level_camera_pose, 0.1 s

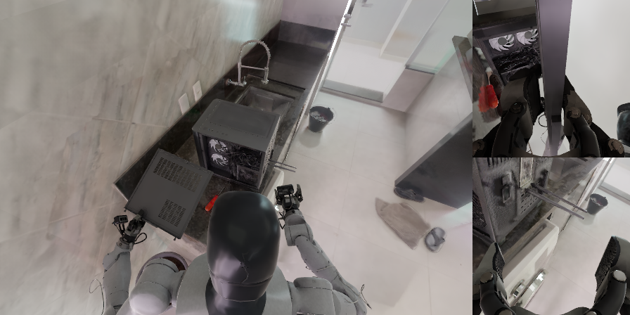R 255 882 511, -1 18 98, 97 -26 6, 106. L -445 976 423, 44 -45 77, -21 -89 -40, 15. Camera 1101, 1 79 62, 100 -1 0
R564721378499518598597474506106 L389744356544455577479411460015

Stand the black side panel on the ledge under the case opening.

R562719378498510600595469505103 L393734358541446574476416452000
